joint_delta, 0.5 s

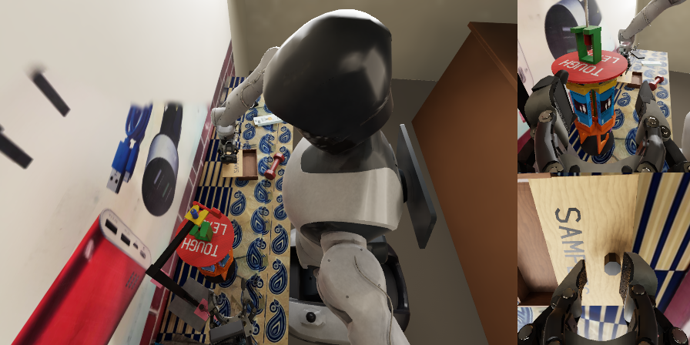R joints 26 -35 -62 -84 -58 -44 -2, 382 -375 53, -3 22 -98, 99 12 0, 37. L joints -4 21 31 -119 56 -44 59, 256 254 374, 37 -92 16, -93 -37 0, 68. Camera 168 380 1055, 5 -57 -82, -100 -9 0

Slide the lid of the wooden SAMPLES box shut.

R613613400361457523552499 L500500500500500500500501
